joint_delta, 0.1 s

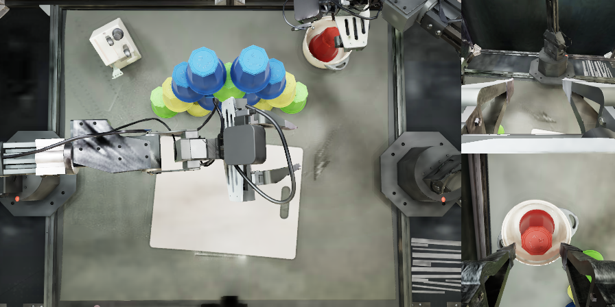R joints -53 9 10 -2 70 -56, 313 -239 111, 0 0 -100, -100 -9 0, 54. L joints 2 2 9 1 9 0, 43 -98 308, 6 -94 -33, -100 -7 2, 54. Camera 2 1 850, 5 -1 -100, 0 -100 1

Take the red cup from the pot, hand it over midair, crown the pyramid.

R500500500500500500501 L477497575496352505501
